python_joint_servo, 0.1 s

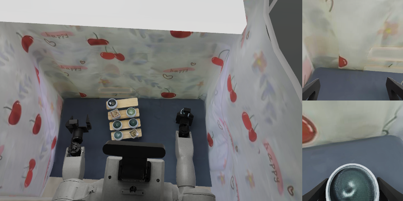R joints 9 -5 2 91 -10 -22 -11, 584 -264 63, 86 -12 -50, -15 -99 0, 64. L joints -33 12 15 -122 19 13 -2, 445 388 248, 97 13 -20, 13 -99 1, 89. Camera 15 -48 1486, 41 1 -91, 6 -100 1
right.servo_j([0.159, -0.085, 0.031, 1.592, -0.176, -0.375, -0.189])
right.gripper.move(0.064)
left.servo_j([-0.578, 0.211, 0.256, -2.123, 0.327, 0.225, -0.036])
left.gripper.move(0.089)

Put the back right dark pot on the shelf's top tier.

right.servo_j([0.156, -0.073, 0.034, 1.656, -0.174, -0.430, -0.212])
right.gripper.move(0.023)
left.gripper.move(0.090)
